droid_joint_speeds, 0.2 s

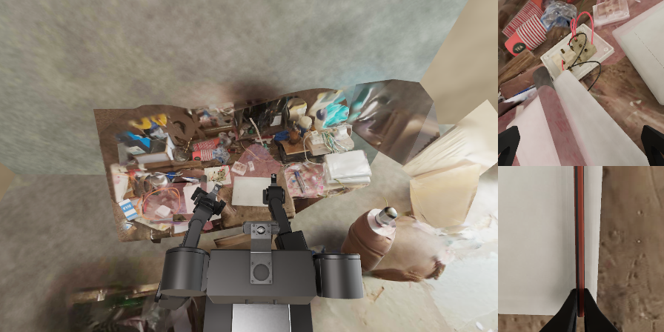R joints -18 -9 15 -79 7 -17 82, 462 -70 35, 30 -1 -96, -1 -100 0, 5. L joints 2 -18 -9 108 -2 -13 -55, 435 219 126, 78 -4 -62, -35 -85 -40, 99. Camera -184 15 1275, 56 2 -83, 1 -100 -2

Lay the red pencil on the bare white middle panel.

[-0.05, 0.13, 0.23, 0.02, -0.19, -0.22, 0.02, 1.00, 0.00, 0.00, 0.00, 0.00, 0.00, 0.00, 0.00, 0.01]
